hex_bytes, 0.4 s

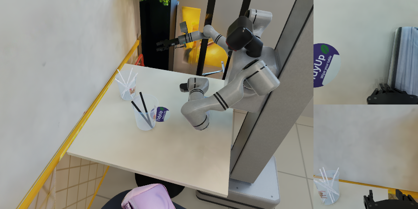R 11 765 1283, -95 30 0, 0 1 100, 64. L 191 940 813, 6 97 22, 100 -7 4, 8. Camera 963, 0 71 70, 100 0 0

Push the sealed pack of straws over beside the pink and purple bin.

800800800800800800000A1C88F57C7EA7D481EAEB
